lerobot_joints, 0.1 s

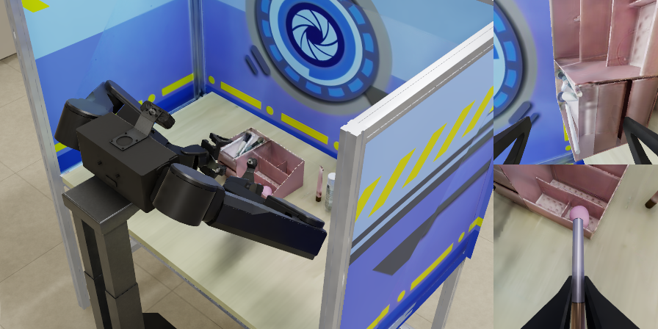R joints -50 25 93 -112 -56 -66 41, 407 -33 111, 60 25 -76, 40 -92 2, 12. L joints 58 -42 -110 92 -14 28 -47, 506 177 113, 94 -15 -31, -31 3 -95, 97. Camera -744 -1095 1513, 57 53 -63, 69 -73 0
{"right_j1.pos": -50.2, "right_j2.pos": 25.3, "right_j3.pos": 93.4, "right_j4.pos": -112.3, "right_j5.pos": -56.2, "right_j6.pos": -65.8, "right_j7.pos": 40.9, "right_grip.pos": 12, "left_j1.pos": 57.9, "left_j2.pos": -41.6, "left_j3.pos": -110.3, "left_j4.pos": 91.6, "left_j5.pos": -13.9, "left_j6.pos": 27.8, "left_j7.pos": -47.4, "left_grip.pos": 97}

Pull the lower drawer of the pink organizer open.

{"right_j1.pos": -50.2, "right_j2.pos": 25.3, "right_j3.pos": 93.2, "right_j4.pos": -113.2, "right_j5.pos": -56.2, "right_j6.pos": -65.9, "right_j7.pos": 41.0, "right_grip.pos": 5, "left_j1.pos": 57.9, "left_j2.pos": -41.6, "left_j3.pos": -110.2, "left_j4.pos": 91.6, "left_j5.pos": -13.9, "left_j6.pos": 27.8, "left_j7.pos": -47.3, "left_grip.pos": 97}
